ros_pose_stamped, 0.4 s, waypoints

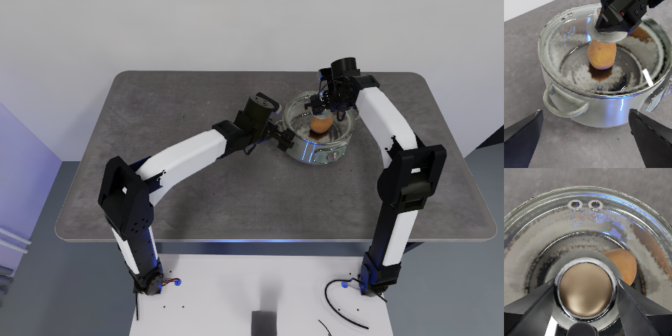R 502 -199 181, 55 11 -83, 21 -98 0, 45. L 391 -52 212, 61 -53 -59, -65 -76 0, 71. Camera -133 31 834, 53 -1 -85, 0 -100 1
right_pose: {position: {x: 0.5019, y: -0.1994, z: 0.1811}, orientation: {x: -0.952, y: -0.099, z: -0.290, w: 0.029}}
right_gripper: {position: 0.0454}
left_pose: {position: {x: 0.3906, y: -0.0516, z: 0.2124}, orientation: {x: 0.835, y: -0.310, z: 0.427, w: 0.160}}
left_gripper: {position: 0.0713}

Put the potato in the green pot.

right_pose: {position: {x: 0.5028, y: -0.2002, z: 0.1818}, orientation: {x: -0.950, y: -0.099, z: -0.293, w: 0.029}}
right_gripper: {position: 0.0622}
left_pose: {position: {x: 0.3906, y: -0.0518, z: 0.2126}, orientation: {x: 0.834, y: -0.310, z: 0.427, w: 0.160}}
left_gripper: {position: 0.0725}
